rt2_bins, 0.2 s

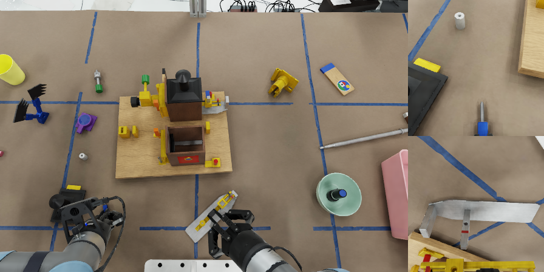R 225 -50 109, 55 48 -69, -69 72 -4, 16. L 238 256 18, 45 13 -88, 31 -95 1, 11. Camera 187 -18 796, 35 -1 -94, 0 -100 1

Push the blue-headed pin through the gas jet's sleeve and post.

0 128 128 128 127 128 128 255 128 128 128 128 128 128 254
